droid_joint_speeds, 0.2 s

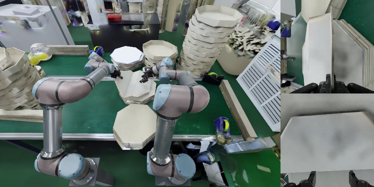R joints 83 -63 90 -123 -49 -78, 695 -75 187, 16 65 -74, -96 27 2, 66. L joints 80 -49 68 -106 -138 4, 721 114 177, -16 -73 -66, 12 65 -75, 4. Camera -116 -54 970, 63 -1 -77, 0 -100 1

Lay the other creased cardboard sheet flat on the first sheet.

[-0.03, 0.01, 0.02, 0.01, 0.07, -0.12, 0.24, -0.06, 0.03, -0.04, -0.02, 0.00, -0.04, 1.00]
